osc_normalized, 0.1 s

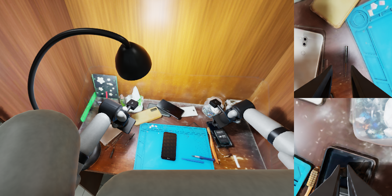R 524 -320 28, 32 14 -94, 41 -91 0, 10. L 454 148 100, 30 -18 -94, -51 -86 0, 26. Base. Camera 64 60 705, 70 0 -72, 0 -100 0

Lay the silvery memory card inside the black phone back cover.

[-0.014, 0.006, -0.027, 0.014, 0.012, 0.001, 0.48, 0.000, 0.000, 0.000, 0.000, 0.000, 0.000, 0.41, 0.000, 0.000, 0.000]
